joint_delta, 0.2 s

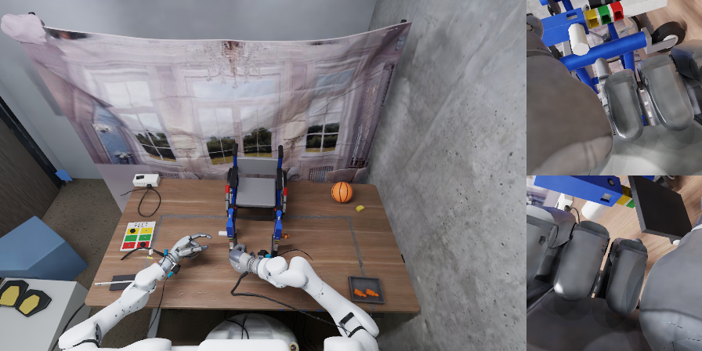R joints -37 -35 -36 -135 -112 59 20, 465 39 168, 87 -4 -49, -5 -100 -1, 66, tips -63 -118 236, -60 -198 237, -25 -138 135, -4 -141 131, 14 -147 123. L joints 42 69 58 -88 -67 -32 -17, 500 195 163, -5 -100 0, 88 -4 -47, 62, tips -69 127 222, -68 202 223, -30 148 124, -9 149 120, 11 155 112. Camera -74 -9 1244, 67 -3 -74, -1 -100 3

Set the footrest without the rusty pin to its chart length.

R501499483498482490500499t500501500i500500500m500500500 L500500500500500500500503t500500500i500500500
